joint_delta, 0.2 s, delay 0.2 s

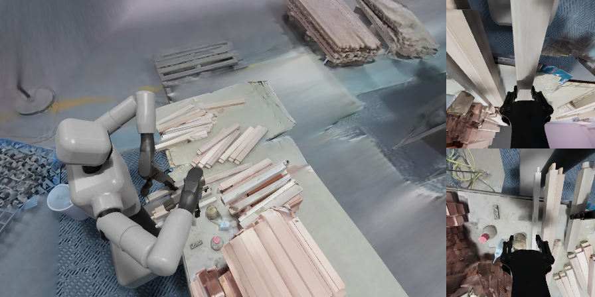R joints 131 50 -134 -115 13 -39 71, 299 -220 142, -14 0 -99, 0 100 0, 61. L joints -110 3 121 -123 -2 32 -60, 263 -6 44, 32 1 -95, -5 100 0, 36. Camera 247 -653 1238, 25 51 -82, 89 -45 -1

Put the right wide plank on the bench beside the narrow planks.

R500500500500500500500501 L518487519511512510513464
